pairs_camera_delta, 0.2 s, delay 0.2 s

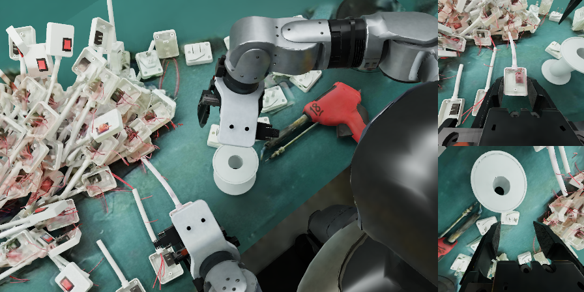R 7 -31 757, -22 53 82, -98 -13 -18, 54. L -45 105 731, -39 -42 82, 86 -47 18, 35. Camera 770, -1 -33 -94

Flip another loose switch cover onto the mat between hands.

R: position x=-1 y=-1 z=+6 rotation rx=+0.0 ry=+9.7 rz=+2.7 grip=+1 | L: position x=+5 y=+4 z=+4 rotation rx=-0.5 ry=+0.7 rz=+0.0 grip=-7
